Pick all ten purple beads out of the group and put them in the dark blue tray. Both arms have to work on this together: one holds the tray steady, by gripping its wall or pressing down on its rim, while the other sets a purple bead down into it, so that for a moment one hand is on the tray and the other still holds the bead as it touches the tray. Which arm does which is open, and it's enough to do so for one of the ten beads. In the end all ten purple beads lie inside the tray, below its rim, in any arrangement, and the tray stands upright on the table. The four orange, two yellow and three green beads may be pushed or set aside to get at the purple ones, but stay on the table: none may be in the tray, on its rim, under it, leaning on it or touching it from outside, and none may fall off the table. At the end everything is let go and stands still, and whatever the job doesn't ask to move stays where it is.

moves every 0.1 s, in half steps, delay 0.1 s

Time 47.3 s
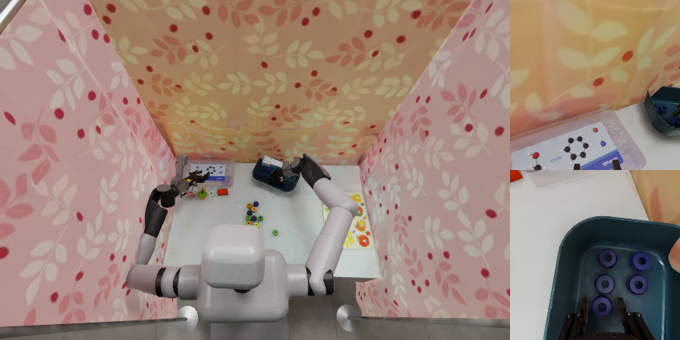C563 R521831403453587515532501595036e583737326 L437804397545556570589480459041e385774273

R467408461
R454426429502502502500
R440458396500502502500e558500459
R437478386e550522460
R436504376498500502500
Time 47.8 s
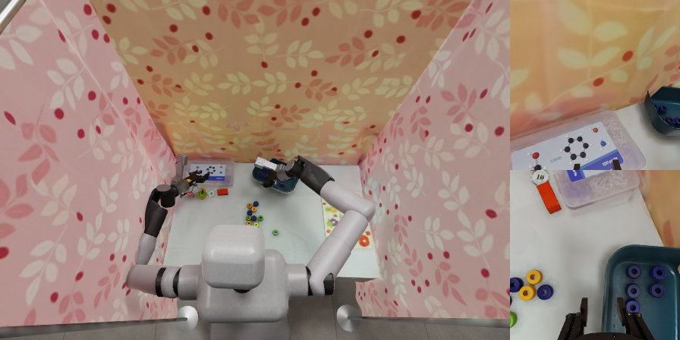C563 R509816385454587518536499593036e593732320 L437804397545556570589480459041e385774273

R436514376498502502500
R438520376
R437526374498500500500
R438532376e496566484
R435534373496500502500e488576485
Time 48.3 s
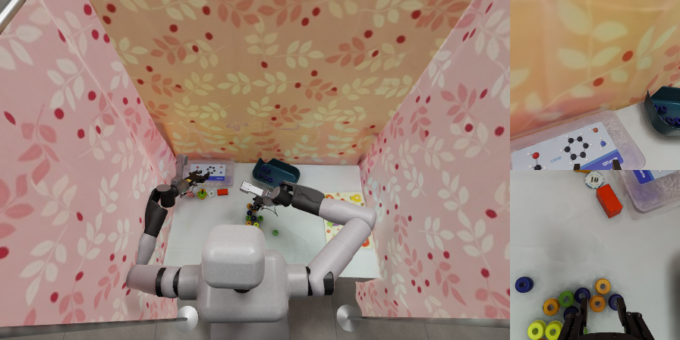C563 R495822357455587521538497592036e596742316 L437804397545556570589480459041e385774273

R435540374494502505500
R440544380
R456538412
R471534437
R487520471e491526493
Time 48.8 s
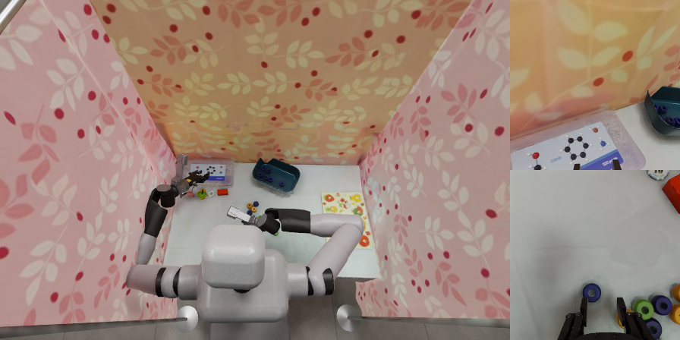C563 R483831334454587520540500592036e592756314 L437804397545556570589480459041e385774273

R494506487e497516494
R498498498
hold
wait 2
R494508503
R489516505502502500500
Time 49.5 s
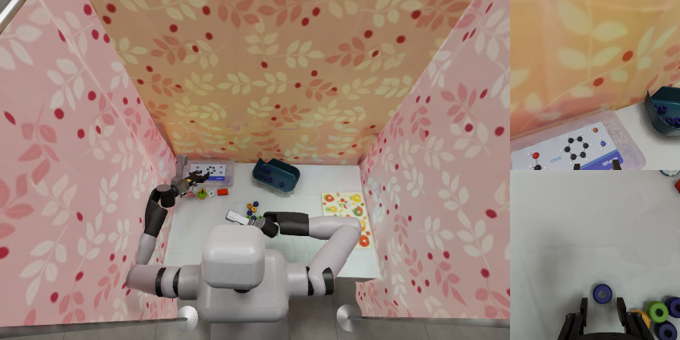C563 R482833333454586520539500592036e590759313 L437804397545556570589480459041e385774273

R487522506
R486522502
R490520501
R490518501
R494512501
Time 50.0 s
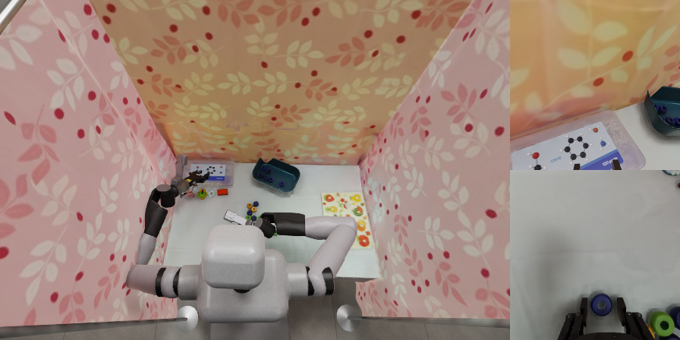C563 R479837334454586521540499592036e588761314 L437804397545556570589480459041e385774273

R496506498
hold
hold
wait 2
R500500500500500500478
R500498500500500500478
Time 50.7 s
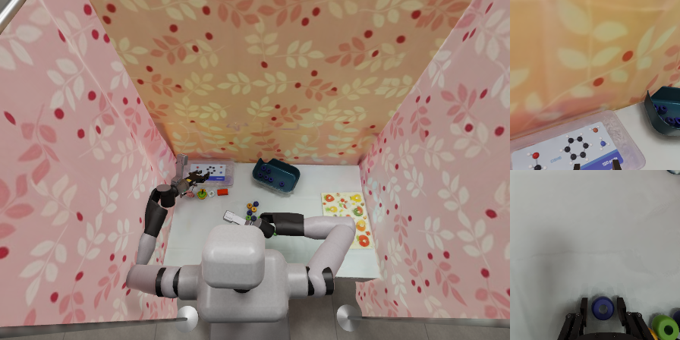C563 R479838334454586520540500592028e588760314 L437804397545556570589480459041e385774273

R508478513500500500487
R515458526500500500489
R538444568502502500489
R555440596500500500489
R570444623
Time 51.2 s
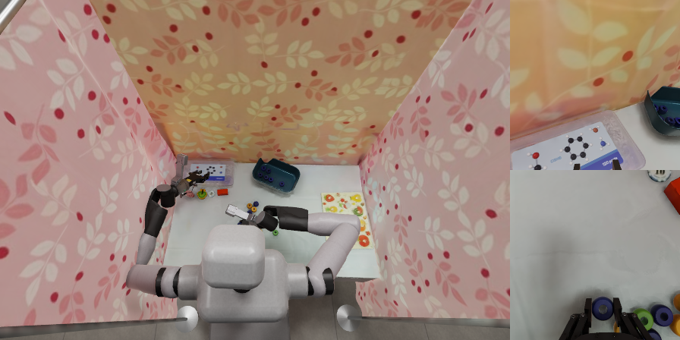C563 R483830340454587518539502592026e591755315 L437804397545556570589480459041e385774273

R575448628506504499490e532448494
R577454628504504500490e524458495
R575460626
R575466630504506500490
R577472628504504498490
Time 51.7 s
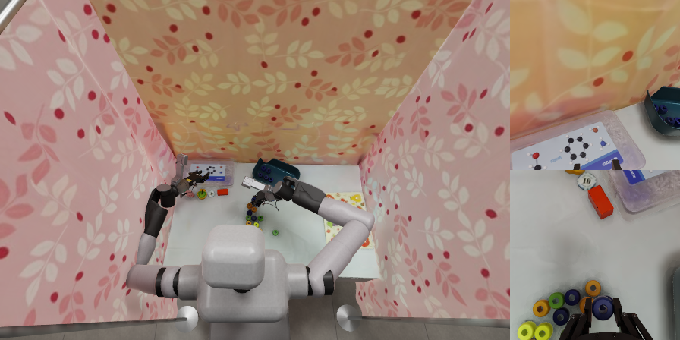C563 R502819374453586519539501592026e596743316 L437804397545556570589480459041e385774273

R577482624
R573488627e473492525
R572510623e459508531
R568530617
R554564588
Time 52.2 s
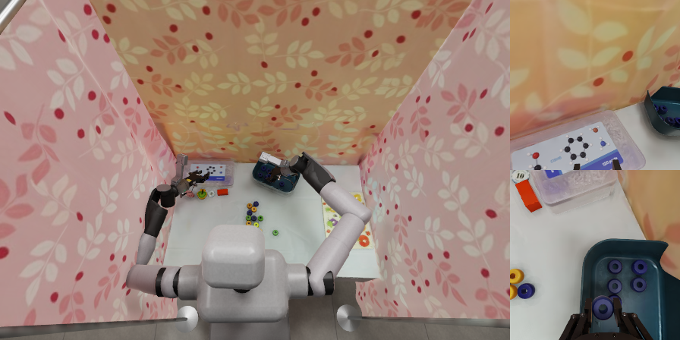C563 R521819404454586520539500592026e588741322 L437804397545556570589480459041e385774273

R539584564
R520578530
R510558513
R502538504
R502528502
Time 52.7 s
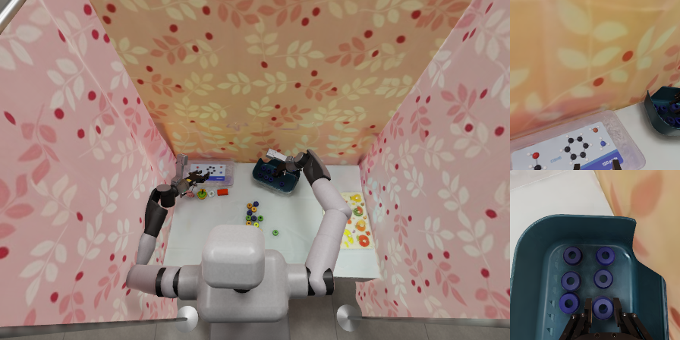C563 R526835413454587520540499592026e576747328 L437804397545556570589480459041e385774273

R500514500
R500506500
hold
hold
hold
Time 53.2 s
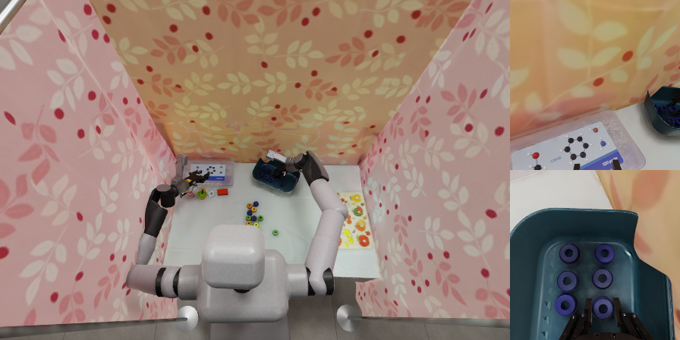C563 R526837414454587520540500592026e574748328 L437804397545556570589480459041e385774273

hold
R500500498500500500514
R500498498500500500511
R500478496500500500507
R502456496
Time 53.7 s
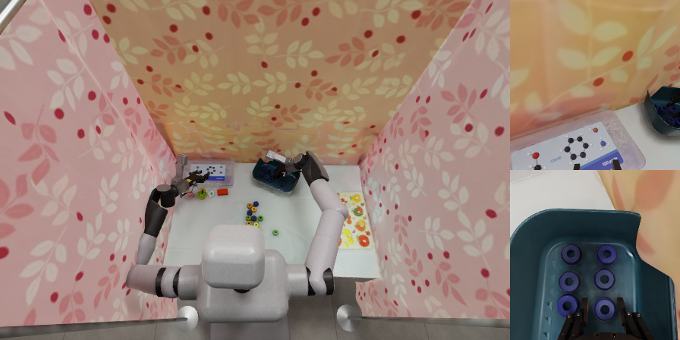C563 R526836413455587519540500592036e576746327 L437804397545556570589480459041e385774273

R489418477502484502500
R479392456502468502500
R467410423502454500500
R454440397502446500500
R444484380500442500500e530496480
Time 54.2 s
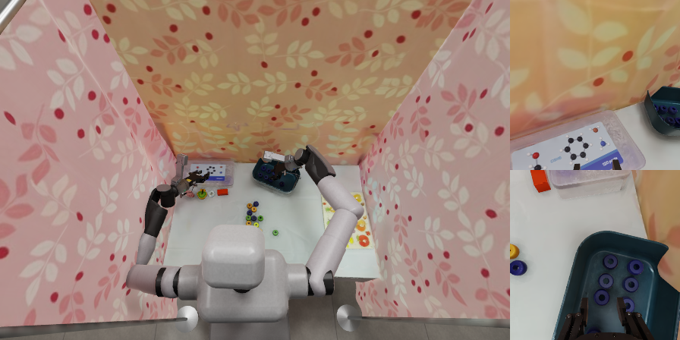C563 R520819399451587507514500599036e585738325 L437804397545556570589480459041e385774273

R442510378500442502500e517512486
R445544386498450504500
R454566399498454500500
R473566437498470500500
R483554472498482500500
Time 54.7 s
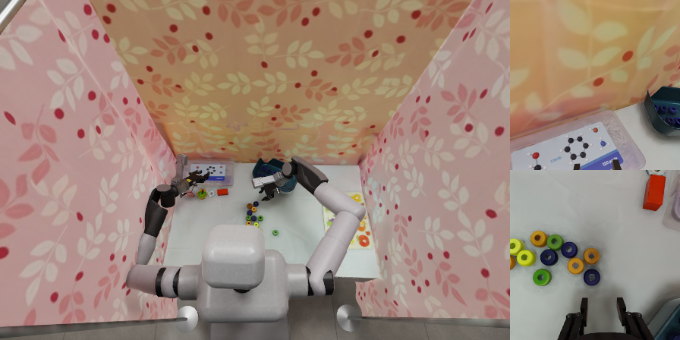C563 R507828371453586483466500594036e587741324 L437804397545556570589480459041e385774273

R498530496500494500500
R496510496
hold
hold
hold
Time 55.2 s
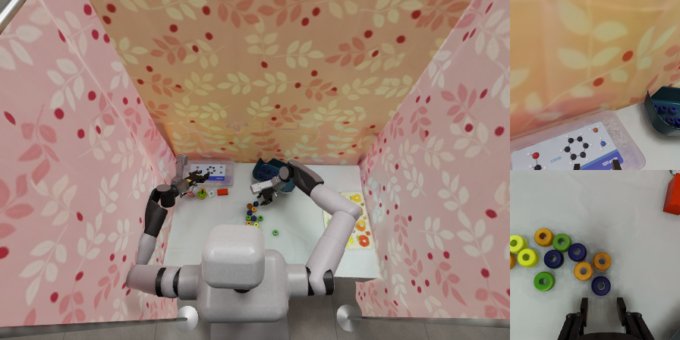C563 R507832370453586482464500593036e584744324 L437804397545556570589480459041e385774273

hold
R498508498
R496518496
R491522495
R487522493
R485518494
R485518494
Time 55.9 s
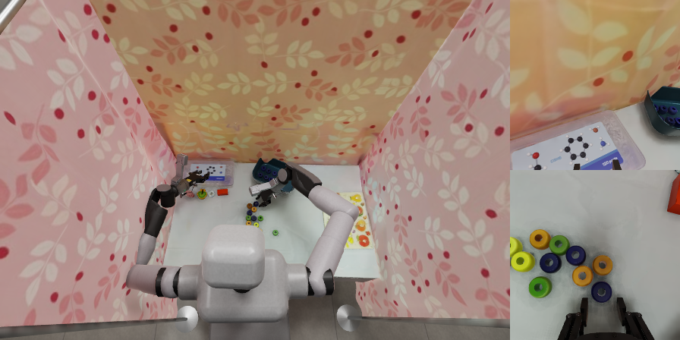C563 R505837369453586482464500593036e583746325 L437804397545556570589480459041e385774273

R483510494
R481504492
R485500494
R493500495
hold
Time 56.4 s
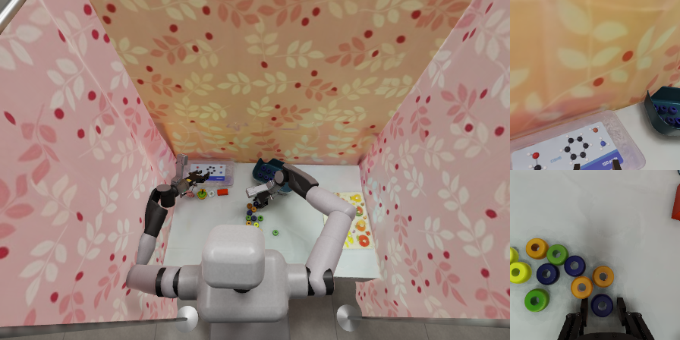C563 R502838368453586482464500593036e581747325 L437804397545556570589480459041e385774273

hold
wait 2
R500500500500500500478
R500500500500500500478
R500480500500500500487
R500460502500500500488
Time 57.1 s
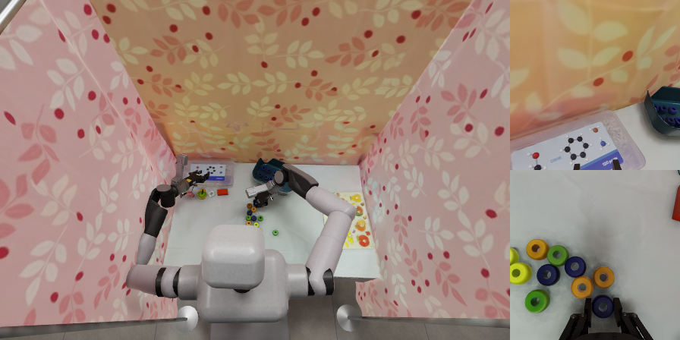C563 R502837367453587482464500593027e582745325 L437804397545556570589480459041e385774273

R512428521500510500488
R524408537502522500488
R548416569504534502490
R566432587502540502490
R580462602500546500490
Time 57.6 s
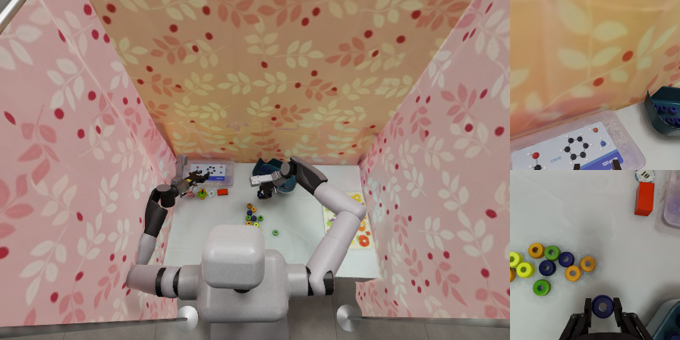C563 R511820379451587492485501599027e588740323 L437804397545556570589480459041e385774273

R580482606502548500490
R582510603502546500490
R580526598500544500490
R564556581498538500490
R546574565500530500490e459554513
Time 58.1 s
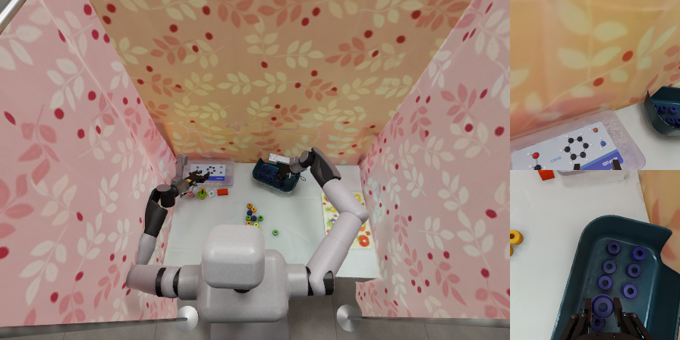C563 R531823404452587513525500597027e587741323 L437804397545556570589480459041e385774273

R526572535500516500490e461550508
R506556513498506502490
R501538506
R498528504
R500516502
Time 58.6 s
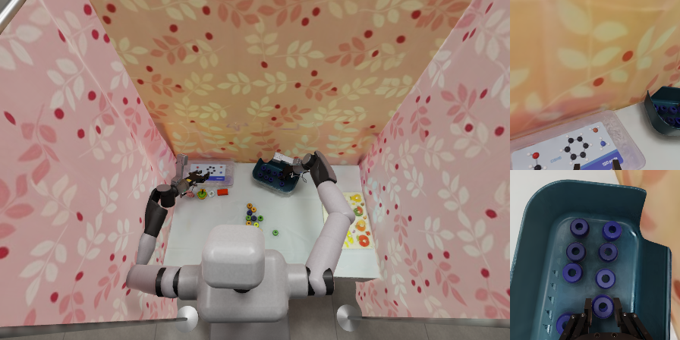C563 R534835410453587516532500595027e580749325 L437804397545556570589480459041e385774273

R498506500
hold
hold
R498498500500500500514
R498498500500500500511
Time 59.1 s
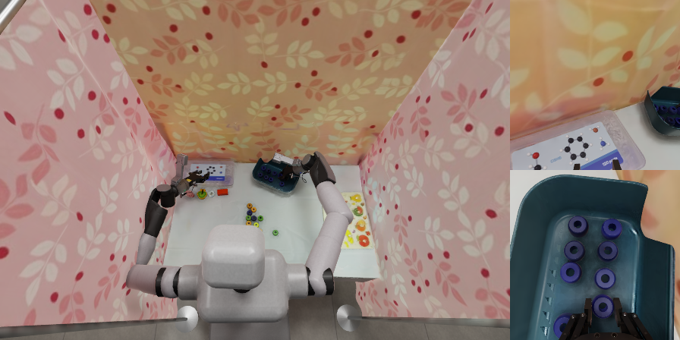C563 R534837410453587516532500595028e579749325 L437804397545556570589480459041e385774273

R498480498500500500507
R500462496
R493426477502494500500
R485402453502490502500
R471416419502484502500
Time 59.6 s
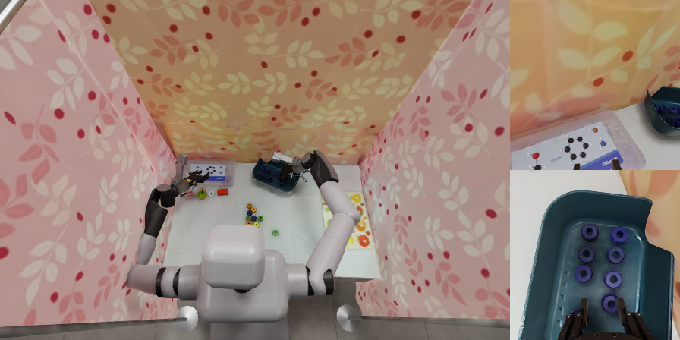C563 R532825404453587514528500596036e588745321 L437804397545556570589480459041e385774273

R463440389502482502500
R455474370500478502500e564502440
R457494368500478502500e550514444
R454518364498478502500
R457532366498478500500
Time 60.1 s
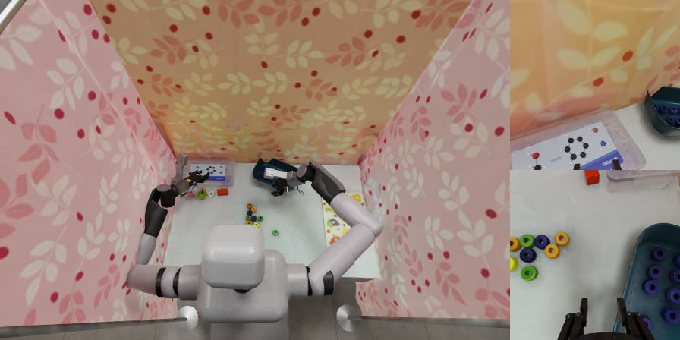C563 R521819373450586506510499599036e602743309 L437804397545556570589480459041e385774273

R459548374498482500500
R462556380498484500500
R476554416498488500500
R486546449498492500500e499528488
R496526480e497522492
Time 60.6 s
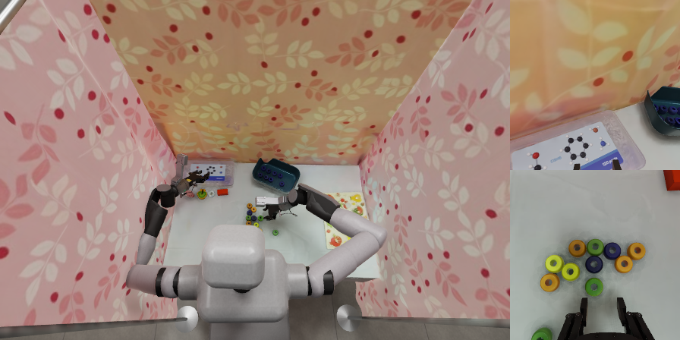C563 R513831350450587500498499600036e606746303 L437804397545556570589480459041e385774273

R495508489
hold
hold
hold
R490510499
R482520498
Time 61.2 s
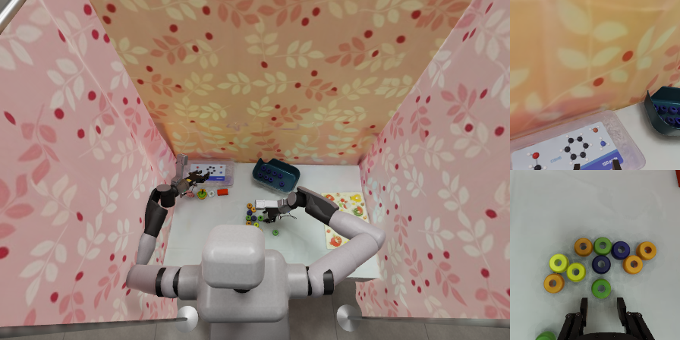C563 R512833349450586499497499600036e605749303 L437804397545556570589480459041e385774273

R481526496
R486526498
R482520498
R478514499
R473508497
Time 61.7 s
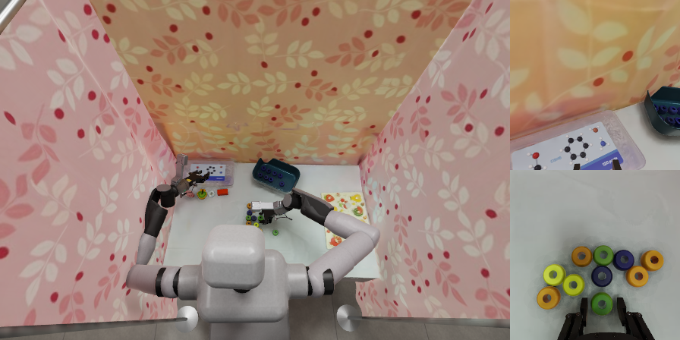C563 R507837349450586499497500600036e602752305 L437804397545556570589480459041e385774273

R473504497
R472502497
R472502499
R472500499
R474498499
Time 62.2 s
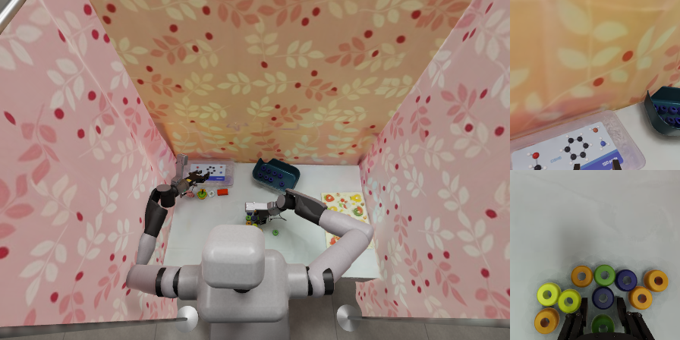C563 R500838348450587499497500600036e598755308 L437804397545556570589480459041e385774273

R484500500
R494500501
hold
hold
hold
R500500502498502500478
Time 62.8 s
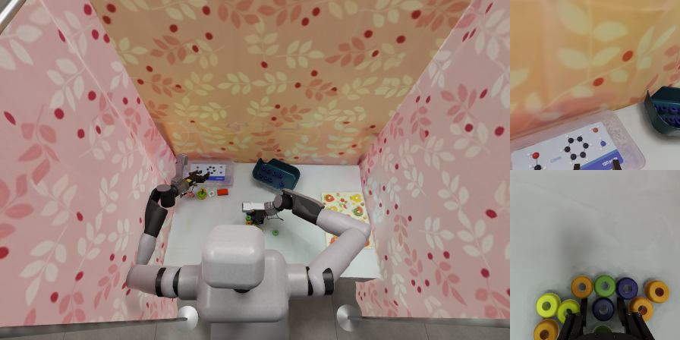C563 R498838348450587499497500600036e597755309 L437804397545556570589480459041e385774273

R500498502500500500478
R505478507500500500486
R510458513500500500488
R534438549502506500488
R553428575502512500488
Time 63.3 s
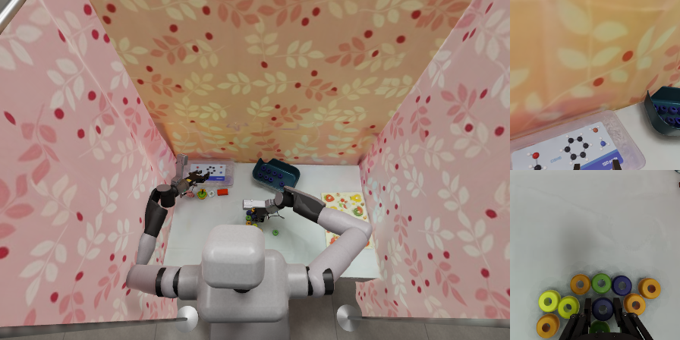C563 R500833350450586498497501600027e598753309 L437804397545556570589480459041e385774273

R570436599502518500490
R576446606502520500490
R581460612502520498490
R581466614502522500490e495494509
R581482614502522500490e487504514
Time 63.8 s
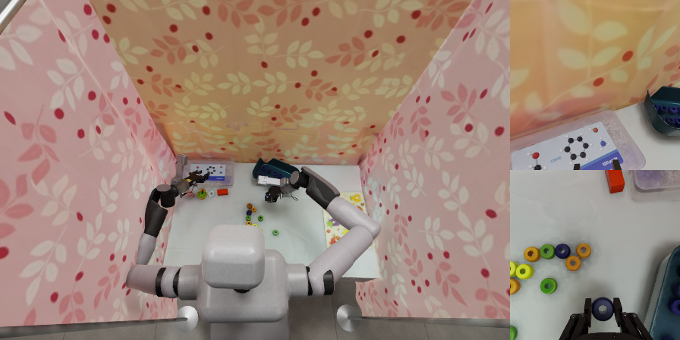C563 R517819374451587506512501599027e600746310 L437804397545556570589480459041e385774273

R579496610500522500490
R576518606500520500490
R574532606500518500490
R559560580500514498490
R543576558500512498490
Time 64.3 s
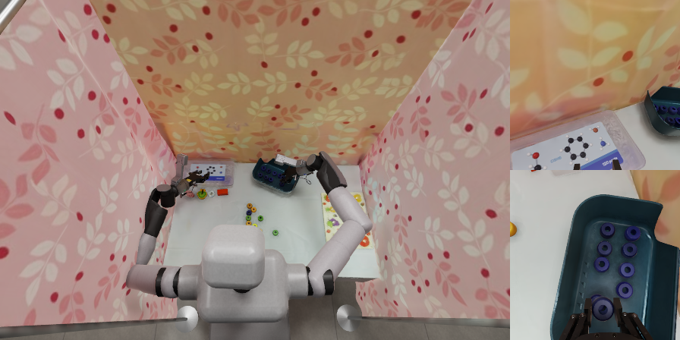C563 R538824403452586515530499595027e592748317 L437804397545556570589480459041e385774273

R521568526498506500490
R511552509
R504534502
R502528498
R500516498
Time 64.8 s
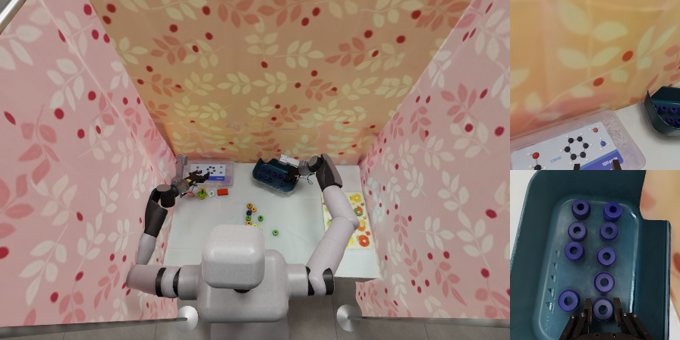C563 R541836407452586516532500595027e585752321 L437804397545556570589480459041e385774273

R502508498
hold
hold
hold
hold
R500500500500500500514
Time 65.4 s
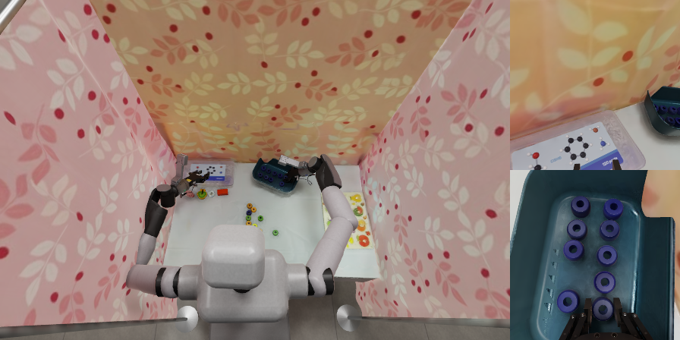C563 R541837407452586516532500595027e585753321 L437804397545556570589480459041e385774273

R500500500500500500510
R498484496500500500507
R495470494
R484438482500512500500
R472416467498526498500
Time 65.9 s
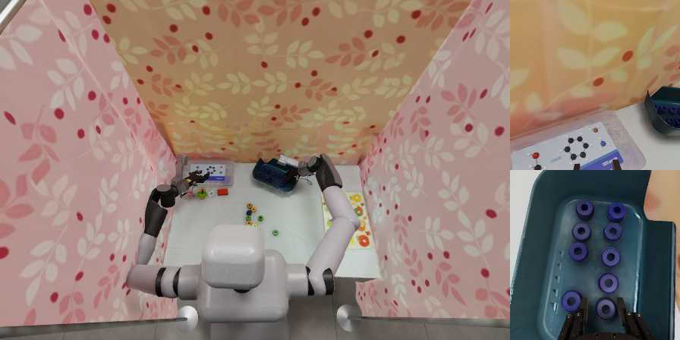C563 R540832405454587517537501593036e588753318 L437804397545556570589480459041e385774273

R449418441498536498500
R435432425498546498500
R425460408496546498500
R423478408496546498500
R421496408494548499500
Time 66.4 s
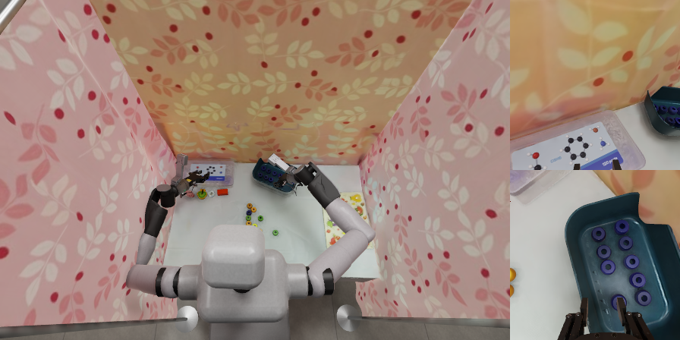C563 R526817389468589532571501570036e598757307 L437804397545556570589480459041e385774273

R416502403494554499500e455584477
R415512391491564495500e446576488
R407520370487576493500e430576500
R400534344481586490500e440506553
R397552318475592489500e427414623
